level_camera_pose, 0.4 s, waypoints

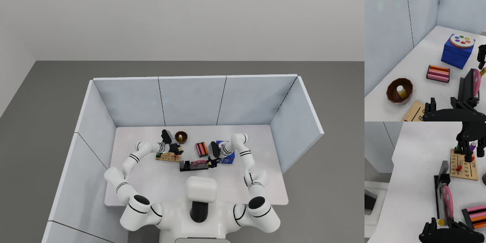R 146 1268 549, -44 90 -3, -8 0 100, 28. L -35 1247 644, 59 73 34, 49 1 -87, 39. Camera 1381, -1 82 57, 100 2 0
R537817387456590497492500600028 L491812411559573534549501413039

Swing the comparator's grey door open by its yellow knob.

R536820387456590496492500600028 L491810397565575514521500402040
